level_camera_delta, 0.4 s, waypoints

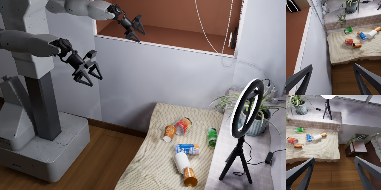R -215 760 1228, 71 59 -38, -36 -15 -92, 89. L -10 790 1779, 74 65 -20, -38 15 -91, 89. Base. Camera 1323, 0 56 83, 100 0 0

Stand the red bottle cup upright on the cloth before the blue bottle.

R500500500500500500501 L500500500500500500499 B519495500
